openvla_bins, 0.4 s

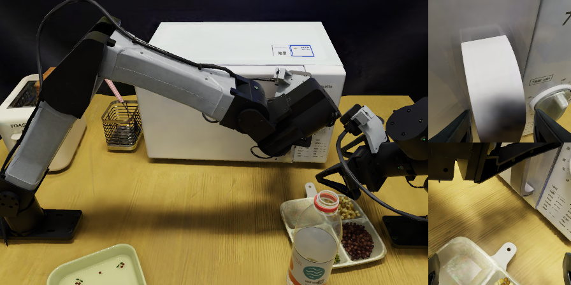R 228 41 644, -62 12 78, 65 -47 59, 94. L 157 -50 701, 34 -24 91, 94 17 -30, 49. Camera 549, -3 -80 -60

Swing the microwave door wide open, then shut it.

128 128 128 128 128 128 242 119 131 111 129 128 128 130
